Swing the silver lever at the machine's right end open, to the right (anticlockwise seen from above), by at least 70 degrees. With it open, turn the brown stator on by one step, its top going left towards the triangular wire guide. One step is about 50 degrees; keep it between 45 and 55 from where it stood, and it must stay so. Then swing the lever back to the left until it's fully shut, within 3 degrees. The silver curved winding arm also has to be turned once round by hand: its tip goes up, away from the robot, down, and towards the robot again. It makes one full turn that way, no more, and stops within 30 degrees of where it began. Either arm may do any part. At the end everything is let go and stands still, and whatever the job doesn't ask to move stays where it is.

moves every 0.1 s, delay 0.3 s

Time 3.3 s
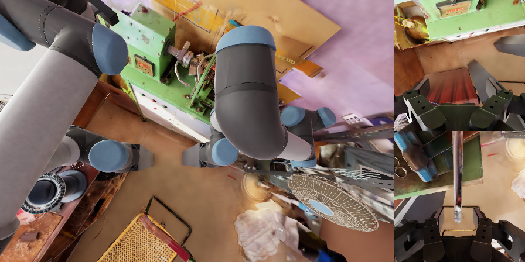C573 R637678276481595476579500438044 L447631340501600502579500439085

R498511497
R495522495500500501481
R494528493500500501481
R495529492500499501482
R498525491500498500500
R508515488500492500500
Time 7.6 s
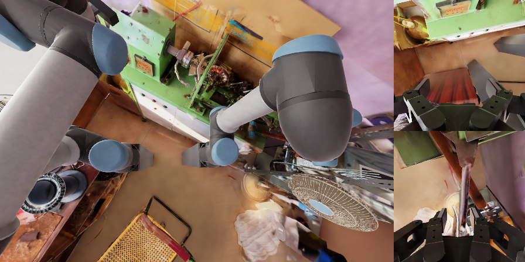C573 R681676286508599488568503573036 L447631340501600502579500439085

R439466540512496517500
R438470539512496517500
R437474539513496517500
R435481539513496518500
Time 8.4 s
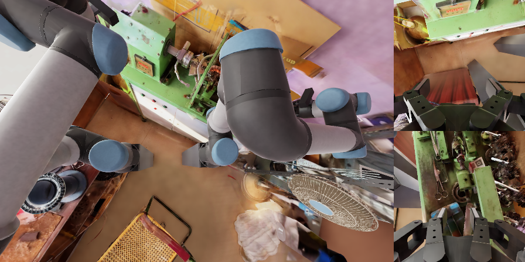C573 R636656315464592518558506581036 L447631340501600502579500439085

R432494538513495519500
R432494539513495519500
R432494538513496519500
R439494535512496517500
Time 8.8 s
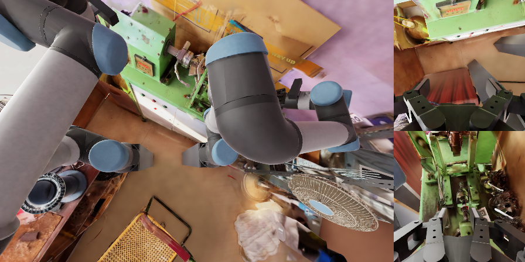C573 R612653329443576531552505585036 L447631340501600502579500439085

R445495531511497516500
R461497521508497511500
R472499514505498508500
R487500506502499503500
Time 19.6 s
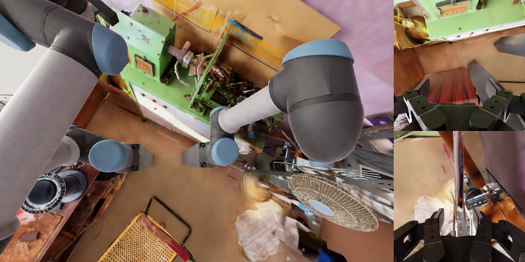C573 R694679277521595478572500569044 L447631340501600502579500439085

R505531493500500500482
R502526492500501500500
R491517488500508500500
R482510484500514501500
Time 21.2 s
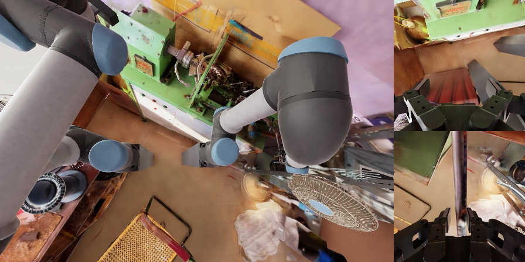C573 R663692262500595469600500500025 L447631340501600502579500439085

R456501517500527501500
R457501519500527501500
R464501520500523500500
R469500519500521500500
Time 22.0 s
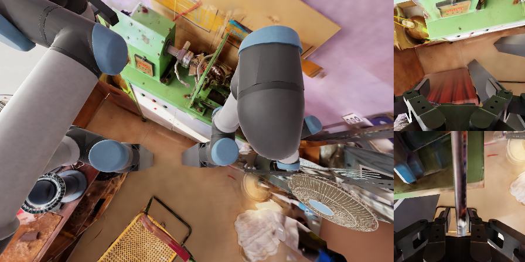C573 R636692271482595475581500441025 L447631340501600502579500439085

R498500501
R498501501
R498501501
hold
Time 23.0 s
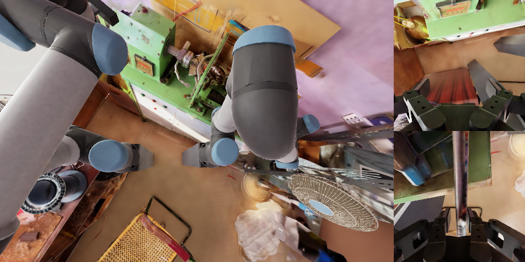C573 R633692273481595476578500437025 L447631340501600502579500439084

R518470505500498500532 L535502511504497497460
R524468506500498500534 L541503512505496497460
R535469507500499500535 L546504513506496497475
R541471507500500500526 L547504513506496497489
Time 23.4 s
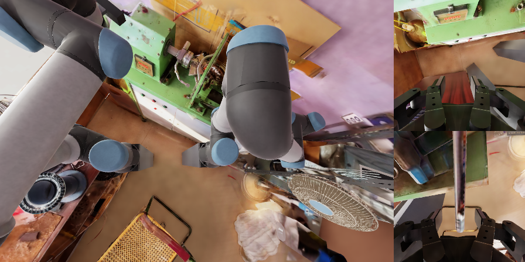C573 R635686274480595476579500438050 L453631342503600505580501441033

R546473507500500500513 L548504514506496496500
R547473506 L549504514505495496500
R548473506 L548504514505495496500
R549473506 L548504514505495496499
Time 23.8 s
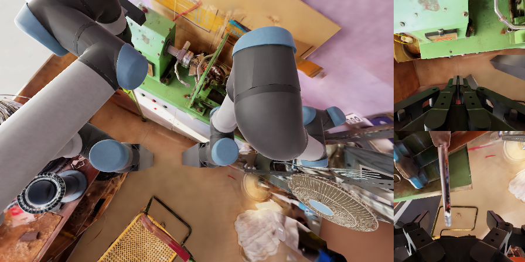C573 R647675276481595475579501439085 L469632346507599513583501445001

R544476506 L547504514506496497499
R539479505 L546504514505496497499
R527486504 L539504511505496498499
R520490503 L533503510504496497499
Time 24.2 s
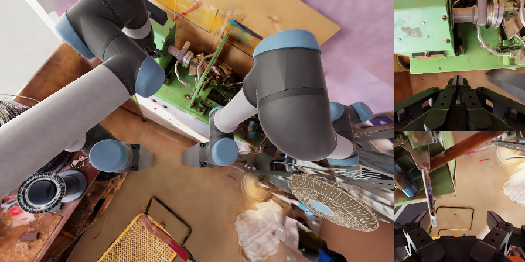C573 R664666278481595475580501440085 L487633352511597520587500450001

R509496501 L522502506503498498499
R505498500 L515502505
L507501502
L504500501
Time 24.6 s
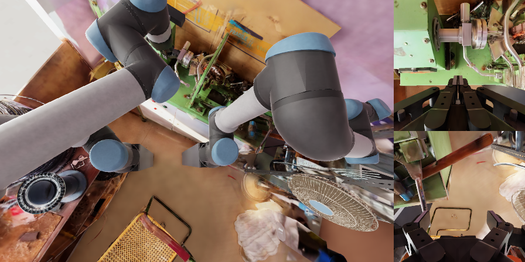C573 R673661280481595475580501440085 L500634356513595527589500454001

hold
hold
hold
L505499508
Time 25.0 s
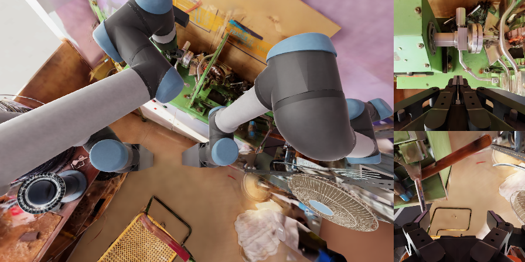C573 R674660280481595475580501440085 L503634356514595527589500454001

L509499516499499500499
L519498534498499501499
L526498546497499502499
L532498557497500502499
L533500558496500502499
L528511551496500502499
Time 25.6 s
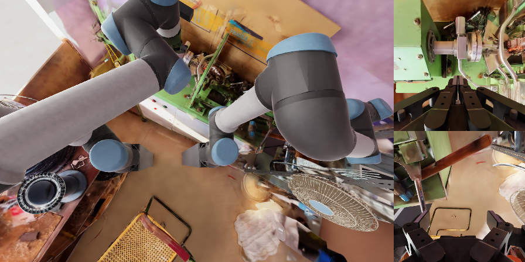C573 R674660280481595475580501440085 L507633364513596526589500455001

L522523542496500502499
L513538526497500502499
L508544518497500501499
L504542511497500501499
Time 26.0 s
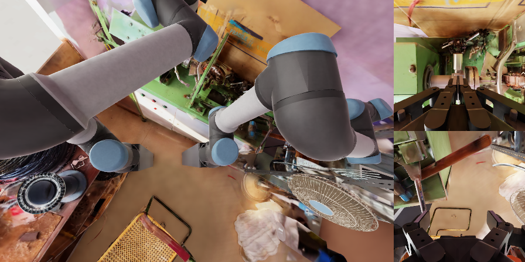C573 R674660280481595475580501440085 L519635383511597522589500455001

L503535511496500502499
L504529510495500503499
L504527511494500503499
L503526509493500503499
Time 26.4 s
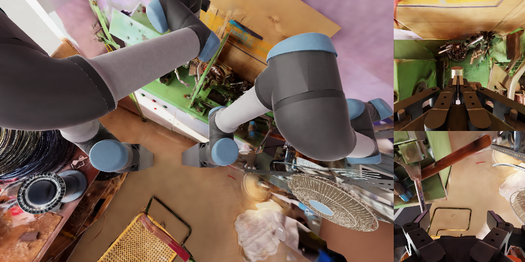C573 R674660280481595475580500439085 L522648390509598518589500455001

L502526507493500503499
L500521504495500503499
L499516502497500502499
L498499499499500500499
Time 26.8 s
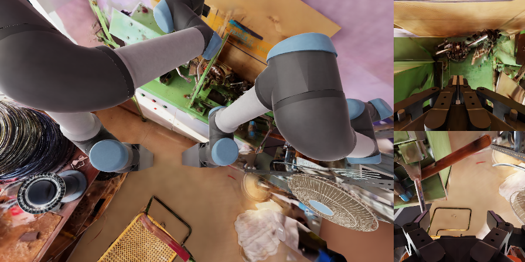C573 R674660280481595475580500440085 L524658393506599511589500455001

L499487498501500499499
L498463494504500498499
L498447492506500497499
L496437481510500495499
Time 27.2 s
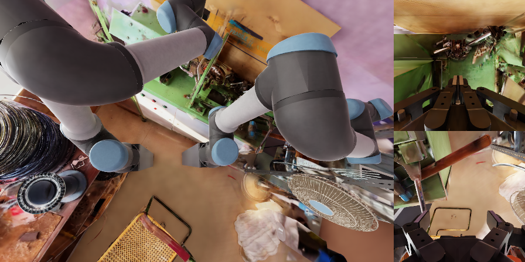C573 R674660280481595475580500440085 L524661393504600508589500455001

L495439473514500493499
L492448458521500490499
L490455451525500487499
L486472442527500486499
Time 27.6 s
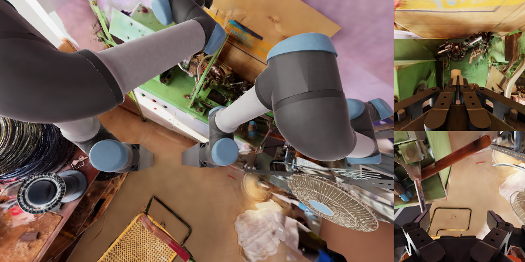C573 R674660280481595475580500440085 L524643389509598517589500455001

L484483439526500486499
L481504438525500488499
L480514439523500488499
L481531448520500490499
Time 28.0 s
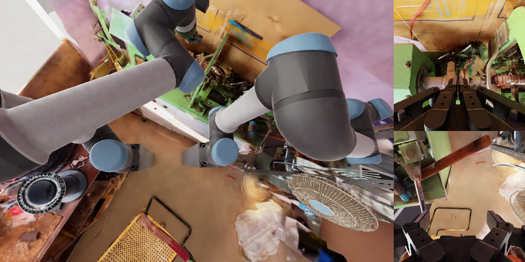C573 R674660280481595475580500440085 L520629372523586545589500455001

L482539455516500491499
L488545472512500494499
L492543483508500496499
L502535503504500498499
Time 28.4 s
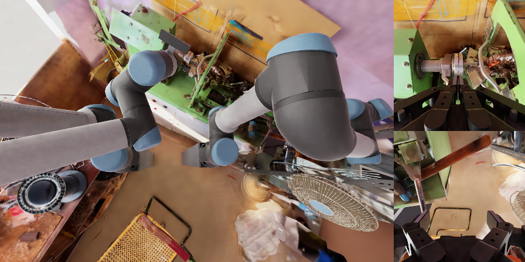C573 R674660280481595475580500440085 L513635351534566567589500455001

L507528514
L510517522
L508509520
L507492516
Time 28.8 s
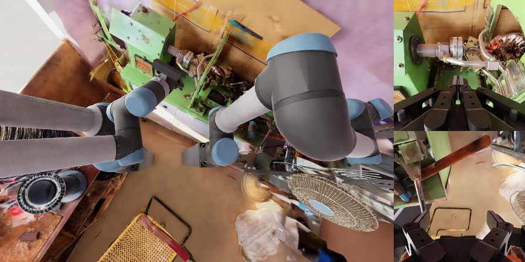C573 R674660280481595475580500440085 L511649347537558573589500455001

L505481512498500502499
L505472512496500502499
L506469514494500503499
L509471520493500503499
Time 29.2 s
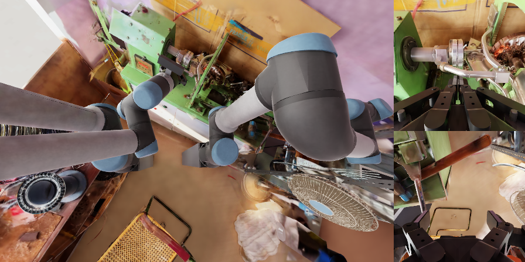C573 R674660280481595475580500440085 L515650353537558573589500455001

L511474523493500504499
L512480528492500504499
L513484529491500505499
L514489532490500505499
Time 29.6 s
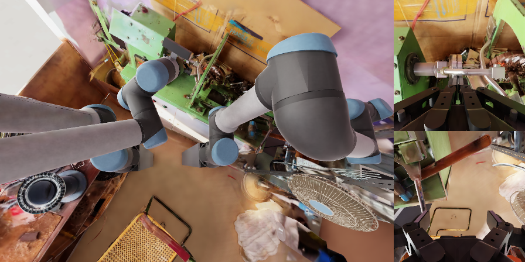C573 R674660280481595475580500440085 L517640359534565568589500455001

L515493533490500505499
L515499534490500505499
L515503533491500505499
L515509532491500505499
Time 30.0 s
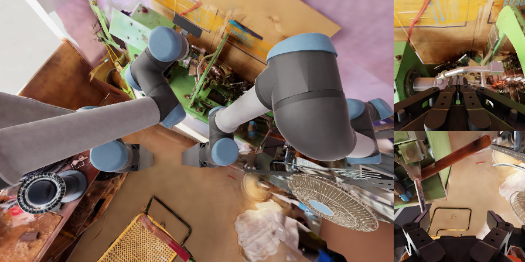C573 R674660280481595475580500440085 L523635369530574560589500454001

L515512531491500505499
L514517531491499504499
L514519530492499504499
L513523528492500504499
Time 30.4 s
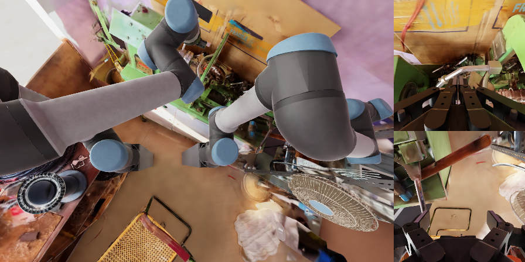C573 R674660280481595475580500440085 L529636380526582551589500454001

L512524526493500504499
L510528522493500504499
L509531520493500504499
L506533514492500504499
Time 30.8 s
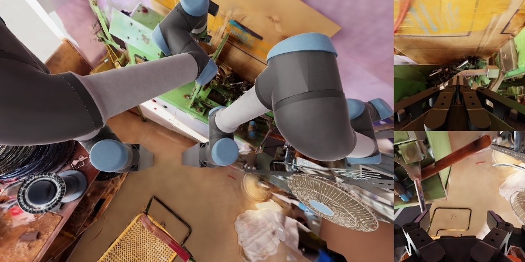C573 R674660280481595475580500440085 L534643391521588542589500455001

L504534510493500503499
L501527504495500502499
L500521502496500502499
L498510501
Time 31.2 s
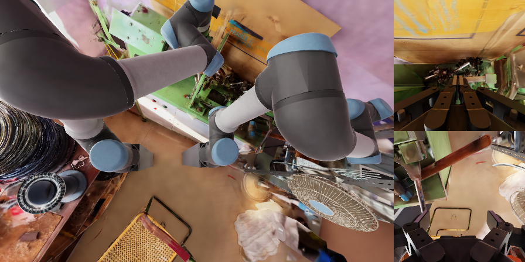C573 R674660280481595475580500440085 L537653397517592534589500455001

L498506501
L498502501
hold
hold
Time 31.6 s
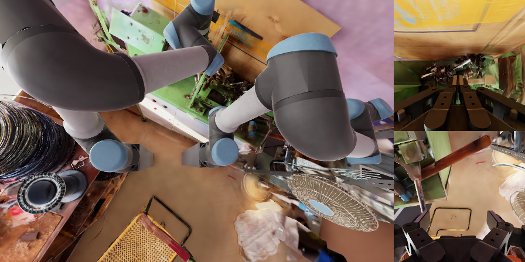C573 R674660280481595475580500440085 L538659397515594530589500455001

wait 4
L497491497501500499499
L495483494
L487463486504500498499
L482450480505500498499
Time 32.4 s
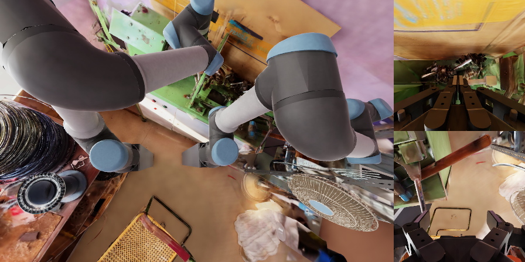C573 R674660280481595475580500440085 L537660398515594530589500455001

L474443470509500495499
L470448465512500494499
L462461456516500492499
L459469452519500491499
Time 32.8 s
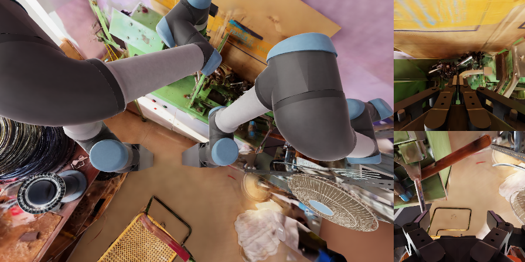C573 R674660280481595475580500440085 L532647393517592534589500455001

L459488447520500489499
L461500446521500489499
L467521449520500490499
L471530453519500491499
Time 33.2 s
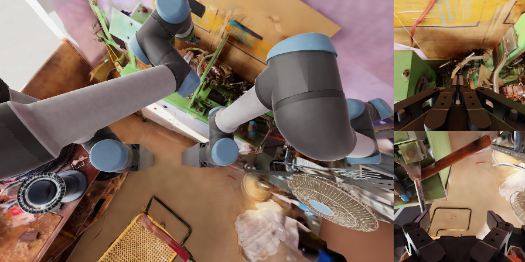C573 R674660280481595475580500440085 L519634378526582552589500455001

L481544465515500492499
L486548474511500493499
L495549489507500496499
L499545497506501497499
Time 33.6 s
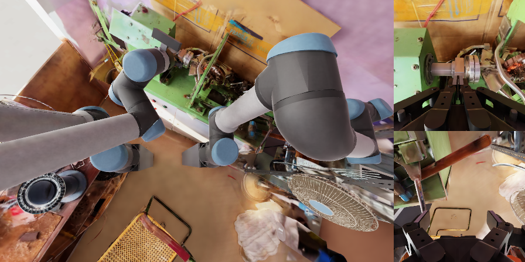C573 R674660280481595475580500440085 L507642360534563569589501455001

L506533510504501499499
L509525517
L510507518
L507499514499500500499
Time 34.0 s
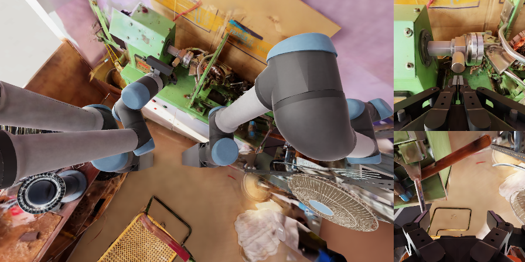C573 R674660280481595475580500440085 L505658356538554575589500455001

L505484508498500500499
L503478506497500501499
L503472505496500502499
L504471507495500502499
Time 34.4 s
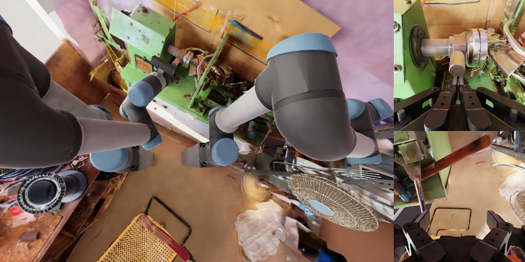C573 R674660280481595475580500440085 L508662362538554575589501454001

L505472511494499502499
L507474513493499503499
L508477516491500504499
L509479517490500504499
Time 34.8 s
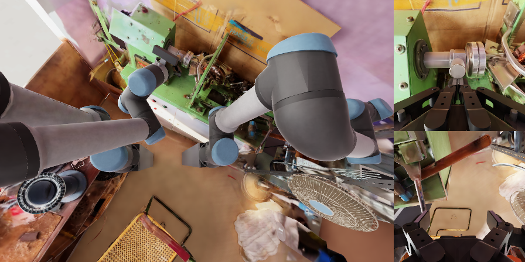C573 R674660280481595475580500440085 L509653364536560572589501454001

L510483520490500504499
L511486522490500504499
L512491524490500505499
L512494524489500505499
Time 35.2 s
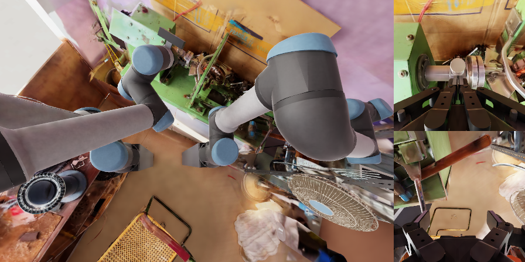C573 R674660280481595475580500440085 L512646370532570564589500455001

L512498524489500506499
L512501523488500506499
L512505523488500506499
L512509522488500506499
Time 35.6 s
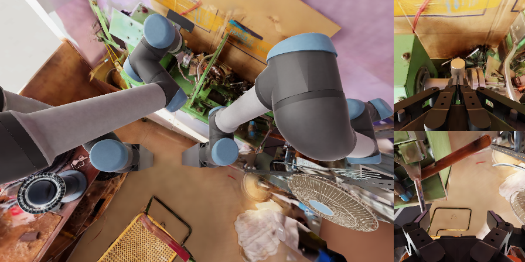C573 R674660280481595475580500440085 L516644378527580554589500455001

L510511520488500506499
L509513518488500506499
L507511513491500504499
L505508510494500503499
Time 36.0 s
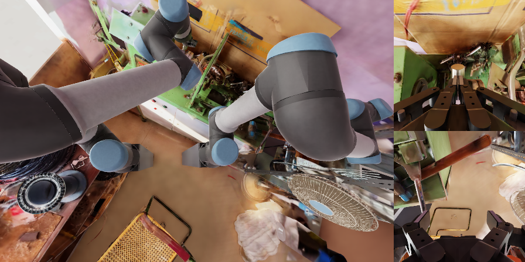C573 R674660280481595475580500440085 L520647386521589541589500454001

L502504504497500501499
L501501502
hold
hold
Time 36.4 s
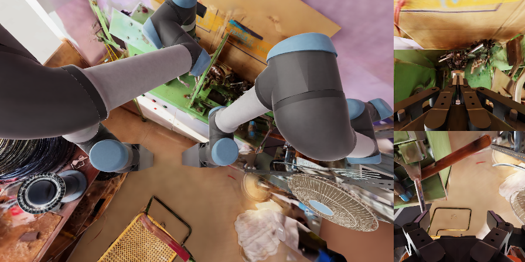C573 R674660280481595475580500440085 L522650390516594531589500455001

hold
L500495499
L499491497
L496480492
L494473487
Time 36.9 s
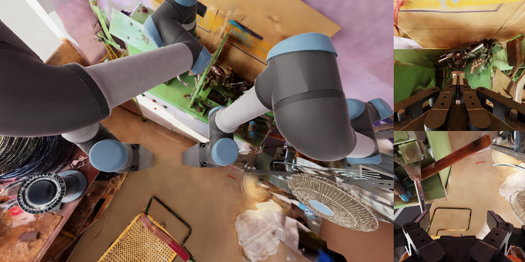C573 R674660280481595475580500440085 L522650391516594530589500455001

L489464478500500501499
L486462471
L481466462499500501540
L478473457498500500540
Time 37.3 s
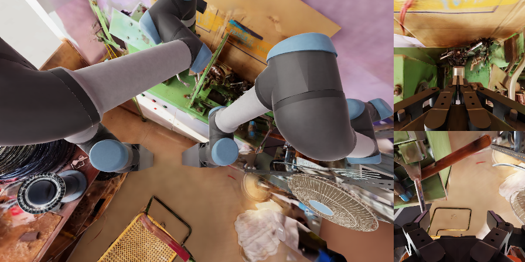C573 R674660280481595475580500440085 L520644388515594530589500455001

L476486453498500500540
L475492452499500500540
L478500457500500500540
L480502462500500500540
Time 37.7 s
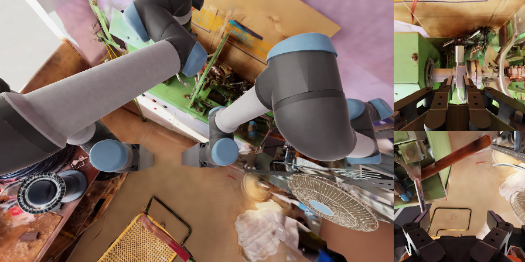C573 R674660280481595475580500440085 L513634375514595528589500455021

L486503473500500500534
L490502480500500500523
L496501491500500500511
L498501496
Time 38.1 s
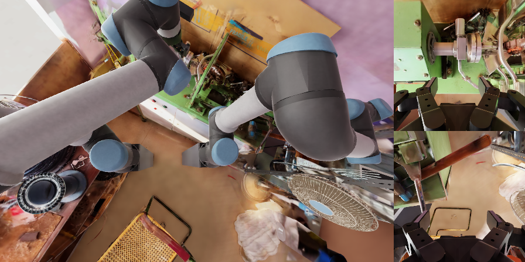C573 R674660280481595475580500440085 L505633360514595527589500455068

hold
hold
hold
hold
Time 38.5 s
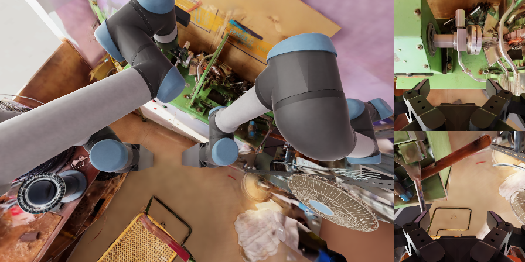C573 R674660280481595475580500440085 L504634357514595527589500455085

hold
hold
hold
hold
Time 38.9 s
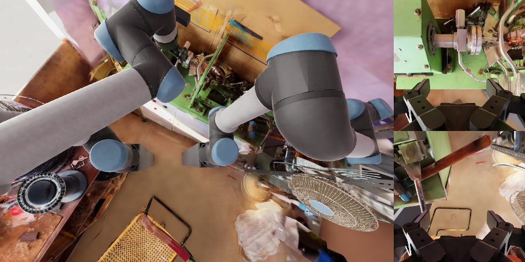C573 R674660280481595475580500440085 L504634357514595527589500455085

hold
hold
hold
hold
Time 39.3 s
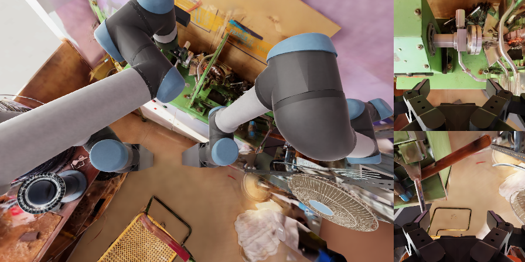C573 R674660280481595475580500440085 L504634357514595527589500455085

hold
hold
hold
hold
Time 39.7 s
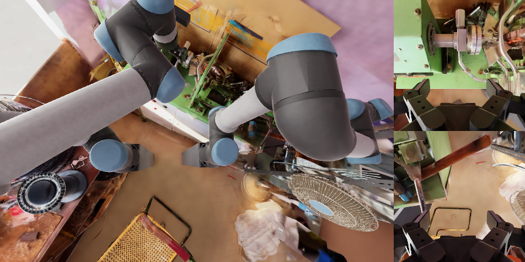C573 R674660280481595475580500440085 L504634357514595527589500455085

done
